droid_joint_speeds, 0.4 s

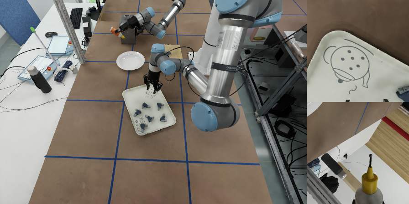R joints 35 -45 66 -3 71 -104, 675 -16 268, 77 61 -16, -33 61 72, 37. L joints -35 -102 -111 -91 -103 65, 420 353 75, 13 16 -98, -78 62 0, 54. Camera 393 1134 1015, 1 -59 -81, -100 -2 0

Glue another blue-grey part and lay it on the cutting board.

[0.00, 0.00, 0.00, 0.00, 0.00, 0.00, 1.00, -0.10, 0.07, 0.09, -0.27, -0.07, 1.27, 0.39]
